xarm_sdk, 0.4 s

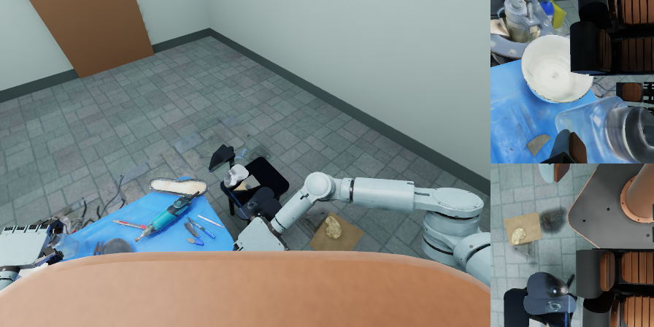R 219 -78 149, 26 -52 -82, 8 -83 55, 109, tips -76 -54 120, -108 -177 112, -83 -189 108, -14 -81 61, 6 -92 53. L 272 612 118, -5 22 -97, 85 53 7, 50, tips -71 75 107, -82 139 115, -56 144 113, -12 82 61, 8 92 52. Base. Camera 60 1 814, 61 0 -79, 0 -100 0
right.set_servo_cartesian([218.7, -78.4, 149.3, 146.1, -9.9, 12.3])
right.set_gripper_position(637)
right.move_thumb(-76.3, -54.2, 120.0)
right.move_index(-108.4, -177.4, 111.7)
right.move_middle(-83.3, -188.7, 108.3)
right.move_ring(-14.1, -81.4, 61.1)
right.move_little(5.5, -91.8, 53.1)
left.set_servo_cartesian([272.1, 612.2, 118.5, 175.7, -12.4, 122.8])
left.set_gripper_position(290)
left.move_thumb(-71.1, 74.6, 106.9)
left.move_index(-82.4, 139.4, 115.0)
left.move_middle(-56.4, 144.4, 112.7)
left.move_ring(-12.1, 82.4, 60.8)
left.move_little(8.2, 91.5, 51.7)
base.move(0.0, 0.0, 0.0)

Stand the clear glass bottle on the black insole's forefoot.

right.set_servo_cartesian([218.8, -78.5, 149.1, 146.1, -9.8, 12.3])
right.set_gripper_position(642)
right.move_index(-108.0, -176.8, 112.0)
right.move_middle(-83.2, -188.5, 108.4)
right.move_ring(-14.1, -81.7, 61.7)
right.move_little(5.5, -91.7, 52.8)
left.set_servo_cartesian([252.7, 496.0, 111.4, 175.1, -12.4, 123.5])
left.set_gripper_position(173)
left.move_thumb(-71.3, 74.6, 106.9)
left.move_ring(-12.1, 82.5, 61.1)
left.move_little(8.2, 91.6, 51.9)
